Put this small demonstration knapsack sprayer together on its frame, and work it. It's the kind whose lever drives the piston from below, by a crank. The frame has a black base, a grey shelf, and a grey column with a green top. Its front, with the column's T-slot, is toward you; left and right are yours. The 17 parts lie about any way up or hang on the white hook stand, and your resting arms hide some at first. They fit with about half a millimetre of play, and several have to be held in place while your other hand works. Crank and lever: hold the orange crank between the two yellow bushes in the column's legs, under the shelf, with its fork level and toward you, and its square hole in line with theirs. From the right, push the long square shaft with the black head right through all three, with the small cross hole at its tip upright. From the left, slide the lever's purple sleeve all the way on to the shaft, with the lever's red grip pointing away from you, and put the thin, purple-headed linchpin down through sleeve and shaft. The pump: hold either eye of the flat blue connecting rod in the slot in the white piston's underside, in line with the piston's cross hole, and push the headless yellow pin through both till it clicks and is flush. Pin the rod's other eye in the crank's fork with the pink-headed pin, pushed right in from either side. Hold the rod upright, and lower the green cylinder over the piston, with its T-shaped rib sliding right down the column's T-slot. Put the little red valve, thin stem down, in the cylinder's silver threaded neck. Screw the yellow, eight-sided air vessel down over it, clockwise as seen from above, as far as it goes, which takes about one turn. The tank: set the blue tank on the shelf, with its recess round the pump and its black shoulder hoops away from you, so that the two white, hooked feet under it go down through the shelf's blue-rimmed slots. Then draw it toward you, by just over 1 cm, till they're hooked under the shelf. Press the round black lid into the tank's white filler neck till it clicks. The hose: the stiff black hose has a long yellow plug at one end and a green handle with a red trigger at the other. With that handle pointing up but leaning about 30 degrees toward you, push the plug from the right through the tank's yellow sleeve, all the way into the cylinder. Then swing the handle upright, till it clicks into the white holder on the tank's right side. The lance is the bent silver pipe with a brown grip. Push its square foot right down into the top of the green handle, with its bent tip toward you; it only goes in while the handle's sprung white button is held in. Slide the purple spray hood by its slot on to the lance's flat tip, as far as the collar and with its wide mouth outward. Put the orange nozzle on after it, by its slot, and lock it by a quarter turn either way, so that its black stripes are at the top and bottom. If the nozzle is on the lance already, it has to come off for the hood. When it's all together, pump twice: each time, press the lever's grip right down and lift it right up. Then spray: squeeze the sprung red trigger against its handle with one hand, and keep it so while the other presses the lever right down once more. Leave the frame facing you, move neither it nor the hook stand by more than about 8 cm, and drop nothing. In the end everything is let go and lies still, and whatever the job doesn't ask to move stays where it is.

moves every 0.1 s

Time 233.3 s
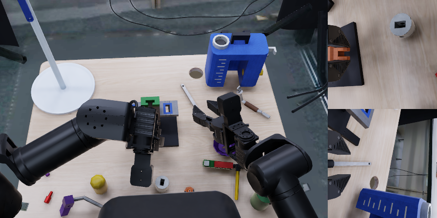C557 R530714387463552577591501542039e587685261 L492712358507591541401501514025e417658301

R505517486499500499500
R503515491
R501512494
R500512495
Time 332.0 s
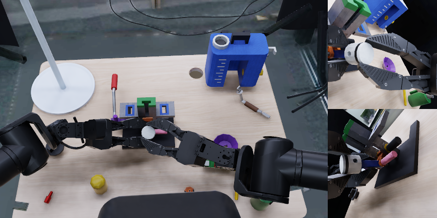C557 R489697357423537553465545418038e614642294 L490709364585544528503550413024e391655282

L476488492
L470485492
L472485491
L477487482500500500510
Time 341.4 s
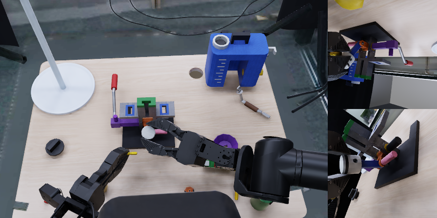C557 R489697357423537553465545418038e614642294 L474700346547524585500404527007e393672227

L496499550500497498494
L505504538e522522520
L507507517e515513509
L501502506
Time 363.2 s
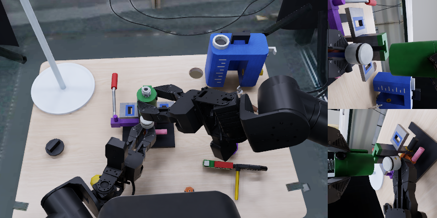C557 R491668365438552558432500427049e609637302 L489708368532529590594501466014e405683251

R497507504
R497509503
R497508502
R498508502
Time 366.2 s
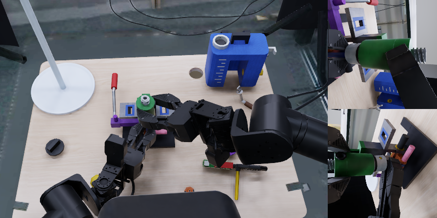C557 R490680367436549559432500426049e609643300 L489708369532532589594499466014e405683252

R500508500
R501509500
R501511499
R501509499
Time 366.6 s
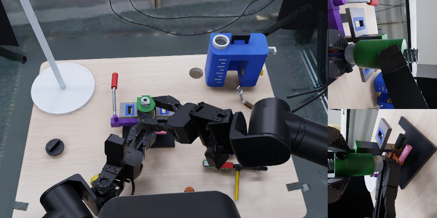C557 R490682367436549559432500427049e609644299 L489708369532532589594499467014e405683252

R500506499
R501505499
R501504499
R501504499
R501503499
R501503499
R500503499
R500503499
R501503499
R501503499
R501503499
R500503499
R500503499
R501503499
R501502499
R500502499
R500502499
R500502499
R501502499
R501502499
R500502499
R500502499
R500502499
R500502499
R501502499
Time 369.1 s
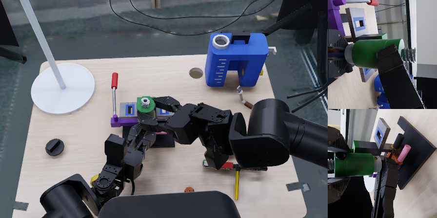C557 R490683367436549559432500427049e609644299 L489708369532532589594499466014e405683252

L500500500500500500514
L500500500500500500513
L499501500500500500510
L498502500
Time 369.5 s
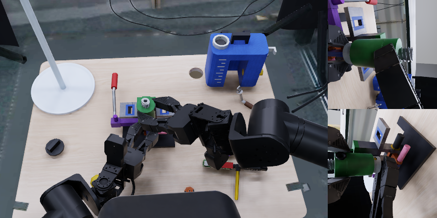C557 R490683367436549559432500427049e609644299 L490707369533531589594498466025e405683252

L498502500
L498503500
L498503500
R500503500 L498503500
R500506500499500499490 L498503500
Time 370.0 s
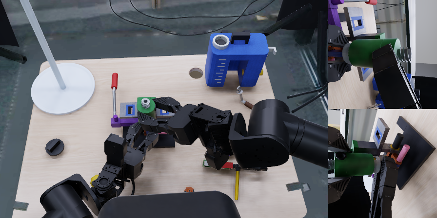C557 R490684367436550559432500427049e609644299 L490707369533531589594498466026e405683252

R500508500 L498503500
R499508501 L498502500
R499506501 L499501500
R499504501 L499501499
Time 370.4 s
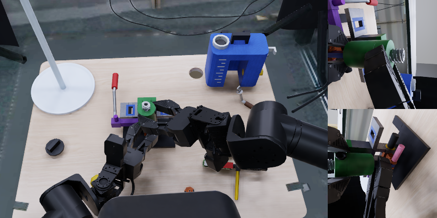C557 R490687367437551558432500427048e608645299 L490708369533532589594498466026e405682252

R499505501
R499504501
R499504501
R499505501
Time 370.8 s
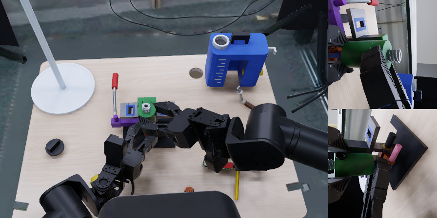C557 R490689367437551558432500427048e608646298 L489708368533532589594498466026e405682252

R499505501
R500504500
R500504500
R500504500
R500504500
R500504500
R500504500
R500504500
R500504500
R500502500
R500501500
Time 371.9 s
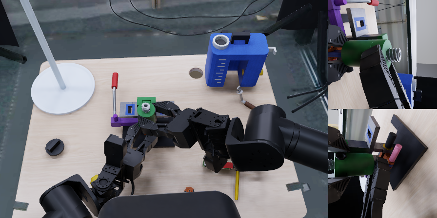C557 R490689367436550559432500427048e608646298 L489708368533532589594498466026e405682252

R500501500500500500514
R500501500500500500514
R500501500500500500513
R499496502501500501506
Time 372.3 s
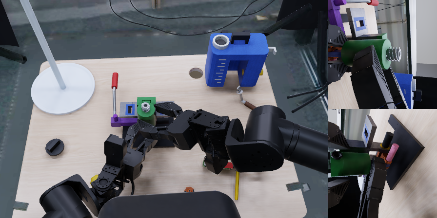C557 R490690366437551558432500426060e608646298 L489708368533532589594498466026e405682252

R499496503
R498495503
R498495503
R498495502
R507488494 L495495488
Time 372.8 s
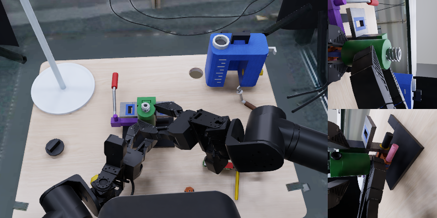C557 R491690366437551558432499426061e609645297 L489708368533532589594499466026e403682251

R516482486 L490490475
R519476488497504504513 L492491467501506504509
R516474493493507508513 L496493466502512508509
R510476502490510512510 L500497471503517512507
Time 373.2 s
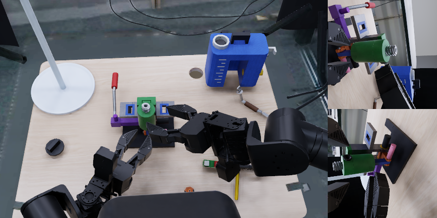C557 R497683361437552557428488432071e616642292 L486704356539532586590507456033e393674247

R507481508488512514500 L503502475504519513500
R506483511486513514500 L503502478504520514500
R507484512486514514500 L502502478504520514500
R506483512487513514500 L502501479504520513500e483477503
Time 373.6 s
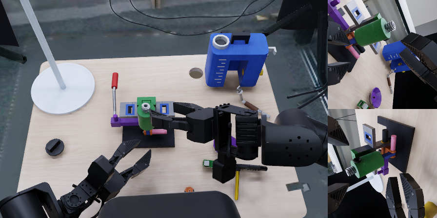C557 R499679363437552558423464448073e618641290 L487704349554536576573524437034e384664249

R506485510487513514500 L502503478504519513500e486479503
R506484511486513514500 L500502480504519514500
R506484510486513514500 L501502479504519514500
R507483512487513514500 L501501480504519513500
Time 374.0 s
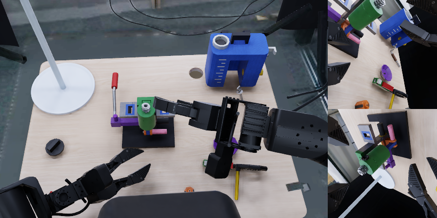C557 R502673366437552557426437476073e619642288 L488704339567544559543542420034e378655251

R506484510486513514500 L501502478504519513500
R505484509486513514500 L499501480504519514500
R505484509487513514500 L499501480504519514500
R505484509487513514500 L496500483505519513500
